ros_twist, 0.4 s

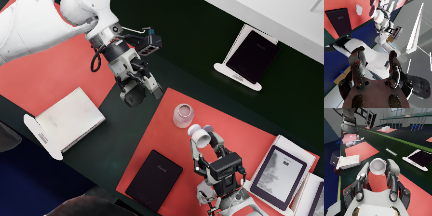R 375 -14 216, 54 84 -5, 83 -54 -13, 46. L 372 138 312, -32 -84 -44, 31 -53 79, 64. Camera 208 -2 1017, 22 14 -97, 53 -85 0

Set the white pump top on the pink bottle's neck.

right_twist: {linear: {x: -0.056, y: 0.064, z: 0.103}, angular: {x: 0.65, y: -0.27, z: -0.02}}
right_gripper: {position: 0.000}
left_twist: {linear: {x: -0.021, y: -0.050, z: -0.010}, angular: {x: -0.21, y: 0.39, z: -0.04}}
left_gripper: {position: 0.063}
